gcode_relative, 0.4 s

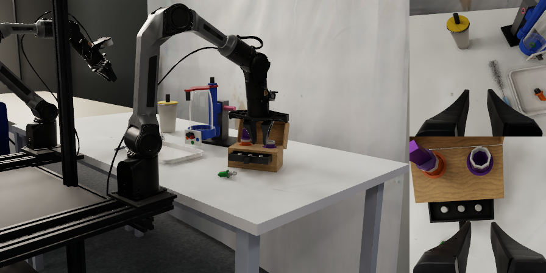R 356 -344 103, 24 9 -97, 38 -92 1, 26. L 245 278 248, 67 -4 -74, -9 -100 -3, 25. Camera -523 -1103 349, 65 73 -20, 75 -66 0

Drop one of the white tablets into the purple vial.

T1 G91 G1 X0.9 Y1.0 Z-2.3 A0.0 B0.0 C0.0 S25.3
T2 G91 G1 X0.0 Y0.0 Z0.0 A0.0 B0.0 C0.0 S26.0
